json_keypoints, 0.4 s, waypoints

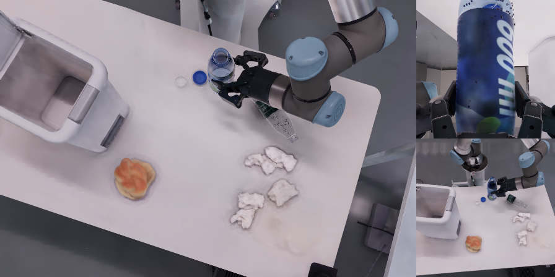R 295 295 142, 23 -83 -51, 96 26 1, 65. Camera 534 506 1116, -10 -11 -99, -73 68 0
{"arm": {"points": [266.8, 394.0, 203.9, 253.9, 283.8, 141.7, 335.4, 306.1, 142.6]}}

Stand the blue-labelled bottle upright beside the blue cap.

{"arm": {"points": [262.8, 398.5, 171.2, 268.4, 290.4, 114.8, 311.3, 301.8, 114.8]}}
